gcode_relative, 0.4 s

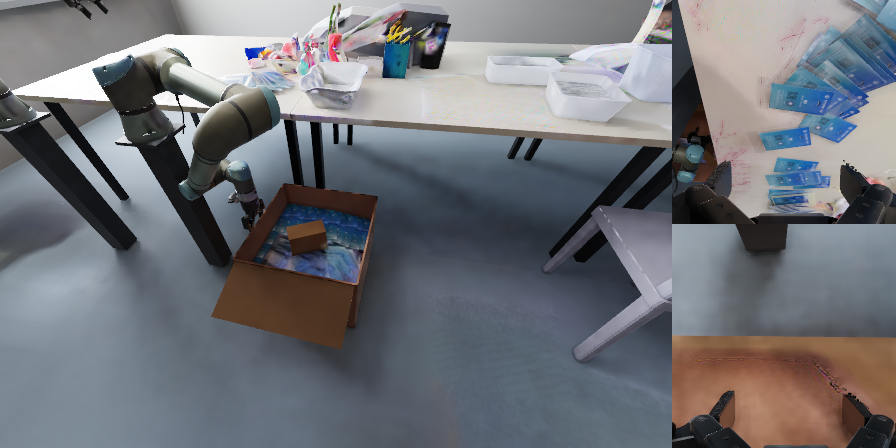R 19 -591 -431, 1 0 -100, 100 -8 1, 87. L 416 93 274, 3 -57 -82, 100 6 0, 88. Camera -739 -1131 450, 68 15 -72, 20 -98 -2

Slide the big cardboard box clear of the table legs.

T1 G91 G1 X-0.1 Y-5.2 Z2.0 A-0.3 B0.4 C0.3 S87.6
T2 G91 G1 X0.0 Y0.0 Z0.0 A0.0 B0.0 C0.0 S87.3
